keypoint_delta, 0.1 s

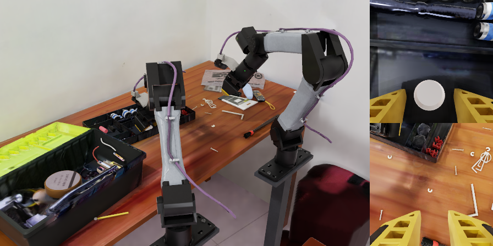R 144 579 1199, -51 82 28, 47 0 88, 26. L -135 716 1189, -29 91 31, 74 0 67, 50. Camera 733, 0 51 86, 100 0 0

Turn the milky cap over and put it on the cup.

R500500500498500496502500504 L500500500496500497504500504
